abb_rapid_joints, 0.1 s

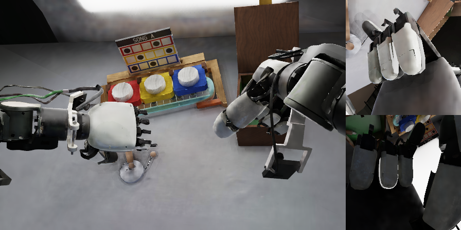R joints -11 -40 43 149 35 -145, 378 -100 190, 2 97 -25, -85 15 51, 25, tips 39 100 69, 42 49 74, 22 76 5, 36 77 -8, 48 76 -26. L joints 40 -65 70 68 -28 34, 415 134 23, -24 -11 -97, 40 -91 0, 40, tips 36 -100 66, 37 -32 69, 23 -70 6, 37 -68 -8, 51 -65 -21. Camera 6 -211 719, 56 29 -77, 20 -96 -22
T_ROB_R: MoveAbsJ [-11.4,-40.3,43.2,148.8,35.3,-144.7], vmax, fine, tool0;
T_ROB_R: g_MoveTo 24.5;
T_ROB_R: Set_thumb [39.0,99.6,68.7];
T_ROB_R: Set_index [42.4,48.9,74.4];
T_ROB_R: Set_middle [22.4,76.3,5.4];
T_ROB_R: Set_ring [35.6,77.0,-7.9];
T_ROB_R: Set_little [47.8,75.8,-25.9];
T_ROB_L: MoveAbsJ [40.4,-65.4,69.5,67.6,-27.9,34.3], vmax, fine, tool0;
T_ROB_L: g_MoveTo 40.4;
T_ROB_L: Set_thumb [36.5,-99.6,66.3];
T_ROB_L: Set_index [36.8,-32.3,68.8];
T_ROB_L: Set_middle [23.1,-69.9,5.6];
T_ROB_L: Set_ring [37.3,-68.1,-8.4];
T_ROB_L: Set_little [50.8,-65.4,-21.1];

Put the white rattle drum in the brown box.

T_ROB_R: MoveAbsJ [-11.4,-40.7,43.2,148.8,35.3,-144.6], vmax, fine, tool0;
T_ROB_R: g_MoveTo 30.9;
T_ROB_R: Set_thumb [39.1,99.3,68.6];
T_ROB_R: Set_index [42.4,49.2,74.3];
T_ROB_R: Set_little [47.9,75.8,-25.9];
T_ROB_L: MoveAbsJ [41.8,-66.6,69.9,64.7,-27.6,37.3], vmax, fine, tool0;
T_ROB_L: g_MoveTo 37.2;
T_ROB_L: Set_thumb [36.4,-100.0,66.4];
T_ROB_L: Set_index [36.7,-32.0,68.9];
